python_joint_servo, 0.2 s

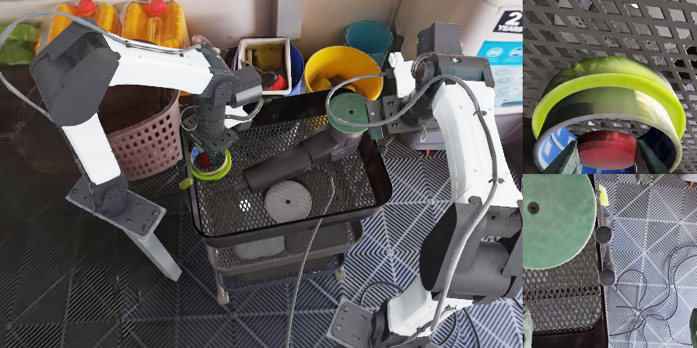R joints 22 98 90 -66 -3 -13, 344 -162 190, 24 16 -96, 57 -82 1, 98. L joints -32 96 56 -60 3 -13, 191 181 43, -18 5 -98, -32 -95 1, 35. Camera -160 -132 885, 38 20 -90, 46 -89 0
right.servo_j([0.382, 1.704, 1.573, -1.152, -0.060, -0.222])
right.gripper.move(0.098)
left.servo_j([-0.555, 1.677, 0.970, -1.044, 0.046, -0.229])
left.gripper.move(0.035)

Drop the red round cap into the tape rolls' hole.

right.servo_j([0.382, 1.681, 1.561, -1.145, -0.071, -0.230])
left.gripper.move(0.031)
